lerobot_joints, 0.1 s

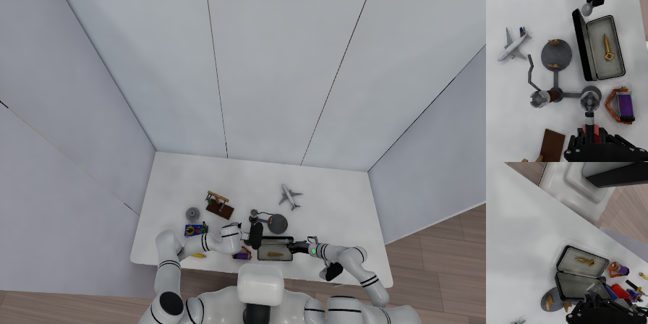R joints -4 83 -106 -114 -109 -63 -4, 252 -167 125, 25 52 -82, -44 81 38, 10. L joints -52 -110 127 103 145 100 -158, 304 59 128, 26 -5 -97, -95 17 -26, 30. Camera 27 21 1349, 46 1 -89, 1 -100 -1
{"right_j1.pos": -4.1, "right_j2.pos": 83.4, "right_j3.pos": -105.7, "right_j4.pos": -114.2, "right_j5.pos": -109.4, "right_j6.pos": -63.2, "right_j7.pos": -4.4, "right_grip.pos": 16, "left_j1.pos": -51.6, "left_j2.pos": -110.4, "left_j3.pos": 127.2, "left_j4.pos": 103.3, "left_j5.pos": 145.1, "left_j6.pos": 99.9, "left_j7.pos": -158.4, "left_grip.pos": 48}

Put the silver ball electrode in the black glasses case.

{"right_j1.pos": -8.0, "right_j2.pos": 81.9, "right_j3.pos": -108.3, "right_j4.pos": -118.0, "right_j5.pos": -114.3, "right_j6.pos": -61.8, "right_j7.pos": -10.5, "right_grip.pos": 0, "left_j1.pos": -51.0, "left_j2.pos": -110.7, "left_j3.pos": 128.1, "left_j4.pos": 101.6, "left_j5.pos": 145.9, "left_j6.pos": 98.0, "left_j7.pos": -157.9, "left_grip.pos": 49}
